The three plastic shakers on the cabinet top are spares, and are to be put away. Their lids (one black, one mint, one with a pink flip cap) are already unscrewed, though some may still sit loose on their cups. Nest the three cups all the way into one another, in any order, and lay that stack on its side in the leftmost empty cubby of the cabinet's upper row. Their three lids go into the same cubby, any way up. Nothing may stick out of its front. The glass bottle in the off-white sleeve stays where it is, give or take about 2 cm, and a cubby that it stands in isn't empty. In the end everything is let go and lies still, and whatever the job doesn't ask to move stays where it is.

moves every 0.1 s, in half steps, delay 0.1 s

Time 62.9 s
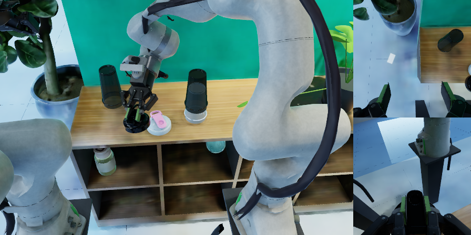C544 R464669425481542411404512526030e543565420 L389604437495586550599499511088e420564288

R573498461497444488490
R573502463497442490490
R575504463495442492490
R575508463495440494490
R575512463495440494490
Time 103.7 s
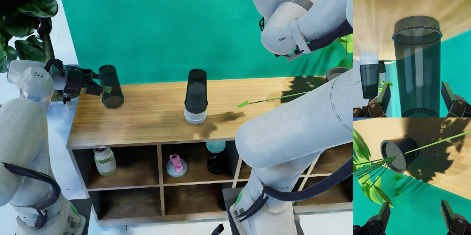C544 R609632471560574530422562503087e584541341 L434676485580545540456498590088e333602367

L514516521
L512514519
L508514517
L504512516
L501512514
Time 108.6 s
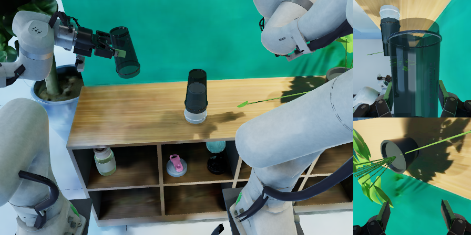C544 R609632471560574530422562503087e584541341 L458634480592536513485503599074e337594373

L584412514502534460490e523560590
L577424509503532468490
L575432505504532476490
L577436503504532480490
L553444511504522482490
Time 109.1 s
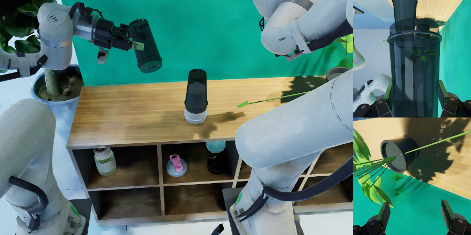C544 R609632471560574530422562503087e584541341 L476626477596527490509507599074e342598389

L555450509505522485490e540502558
L557456503503524490490
L566460496505528493490
L576460495506530499490
L582460496508530503490
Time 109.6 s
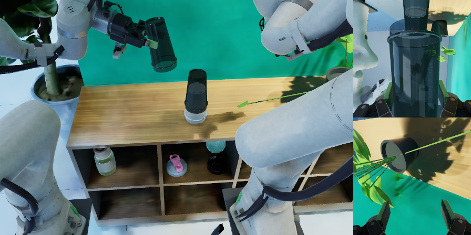C544 R609632471560574530422562503087e584541341 L490622471592528473526506596074e350597400

L580460498509528505490
L578462499511528505490
L576462499511528507490e593450553
L561468504509524505490e582458542
L553476509508520503490
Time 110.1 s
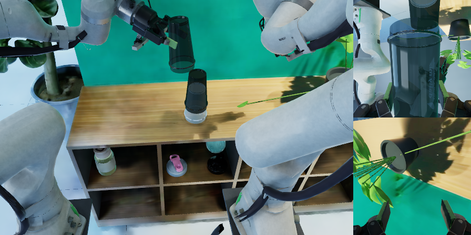C544 R609632471560574530422562503087e584541341 L507619464582538457545504589074e365590411

L544484514506518501490
L536488515504516500490
L526490518504512496490
L520496520503510494490
L512500523503508492490
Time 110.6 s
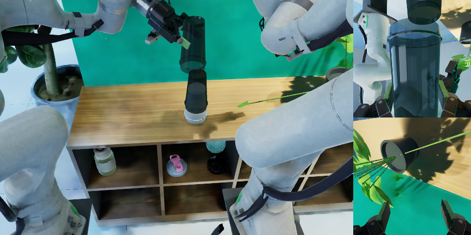C544 R609632471560574530422562503087e584541341 L517618461574545450554504584074e376584416

L508502523503508492490
L506504524503508492490
L508504523505508491490
L508506523505508491490
L508504523505508491490
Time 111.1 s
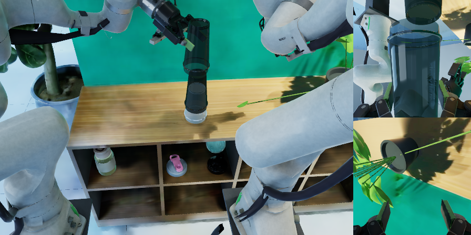C544 R609632471560574530422562503087e584541341 L520620460571547448557505582074e380584417

L504502526505506489490
L500498526505504489490
L496498526503504490490
L493496527503504490490
L493496527503504490490
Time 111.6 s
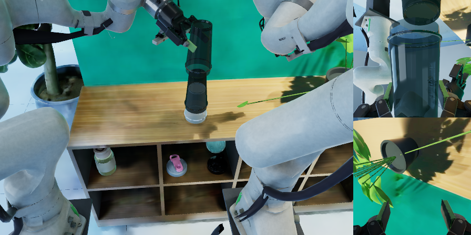C544 R609632471560574530422562503087e584541341 L521621460570548447559504581074e382584418

L495496527503502490490
L496496522501502490490
L499496514499502490490
L504494504497502492490
L506492497495502492490
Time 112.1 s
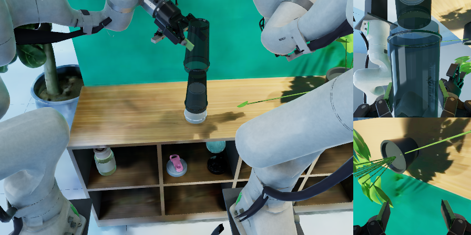C544 R609632471560574530422562503087e584541341 L520621464571548448559500580074e383585419

L508492495495500494490
L504494496495500494490
L502494496
L500494498
L500494498
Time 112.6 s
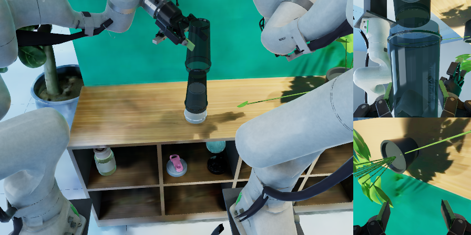C544 R609632471560574530422562503087e584541341 L521621463571545446560500580074e383586419

L500494498
L498496500
hold
hold
hold
